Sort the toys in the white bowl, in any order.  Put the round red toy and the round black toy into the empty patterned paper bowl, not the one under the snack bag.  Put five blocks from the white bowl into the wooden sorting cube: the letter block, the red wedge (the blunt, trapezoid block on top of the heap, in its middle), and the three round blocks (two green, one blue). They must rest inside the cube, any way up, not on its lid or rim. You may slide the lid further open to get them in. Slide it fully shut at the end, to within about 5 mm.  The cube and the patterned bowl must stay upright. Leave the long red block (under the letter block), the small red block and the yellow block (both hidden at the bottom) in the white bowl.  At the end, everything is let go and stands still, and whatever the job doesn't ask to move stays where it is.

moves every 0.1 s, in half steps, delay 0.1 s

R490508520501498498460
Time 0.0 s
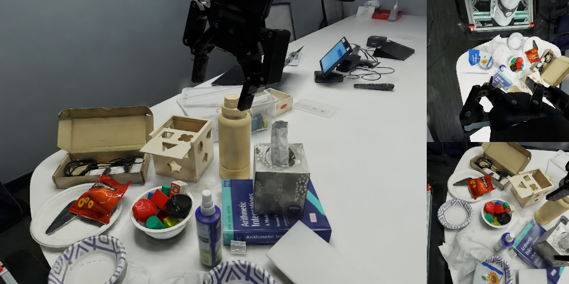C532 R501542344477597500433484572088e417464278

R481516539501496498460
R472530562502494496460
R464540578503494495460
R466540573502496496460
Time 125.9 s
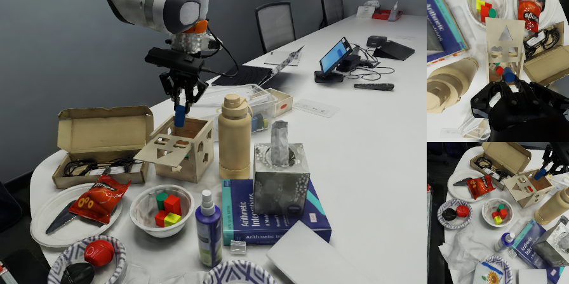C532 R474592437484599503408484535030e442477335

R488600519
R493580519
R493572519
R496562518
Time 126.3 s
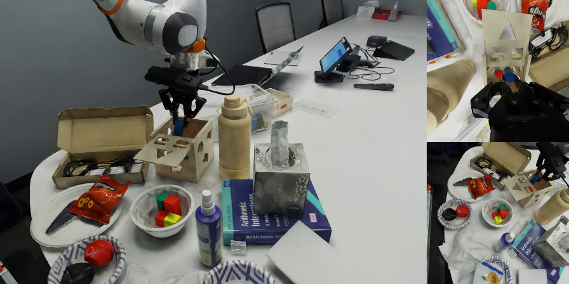C532 R473604438484599502408484535030e443480339

R494556517
R494554517
R495548515
R497544516
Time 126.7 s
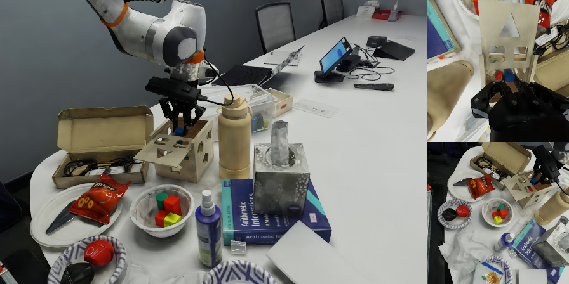C532 R472610438484599502408484535030e444483342

R497538514
R497532514
R498530513
R496530512
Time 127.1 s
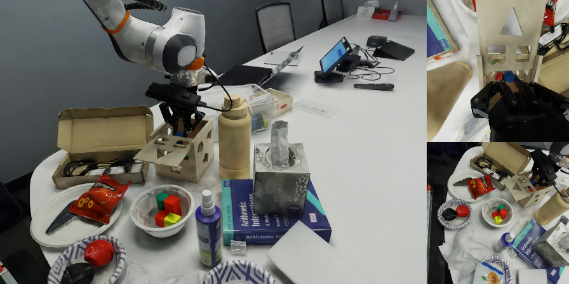C532 R471613438484599502408484535030e444484343

R496532509
R496528509
R497524510
R499518511
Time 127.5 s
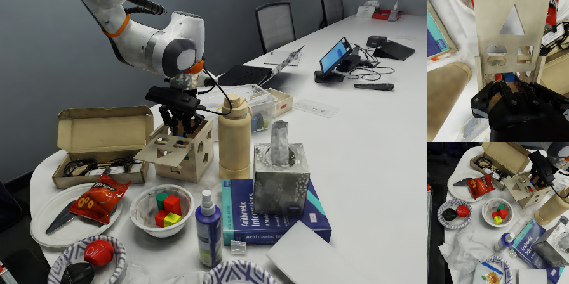C532 R471615438484599502408484536030e444485344

R499516511
R499514511
R499514511505498498514
R498514508504498497509
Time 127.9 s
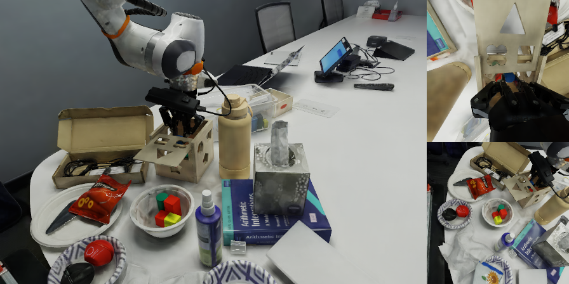C532 R471615438484599503408484535030e444485344

R499512506503498499509
R500506504
hold
hold
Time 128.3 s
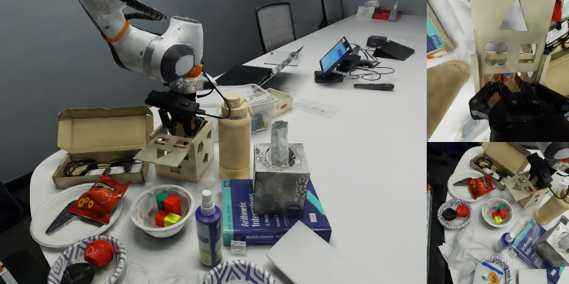C532 R471617439485599504407484534038e444486345

hold
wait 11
R503474495
R506450492
R507416481498506499500
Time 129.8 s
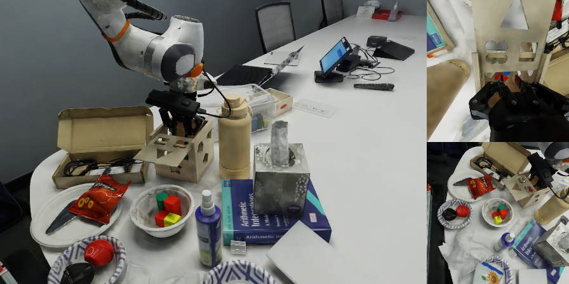C532 R471616440485599505407484534038e444484343

R504390469497510501500
R498386450496526498462
R489392432495542497462
R476418412493552496465
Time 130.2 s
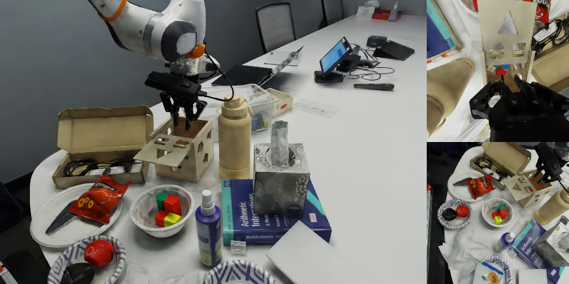C532 R474600438486599508411484542026e441478336

R468440402493554496474
R464460397491556496483
R463470399492556494492
R469476404493558492500
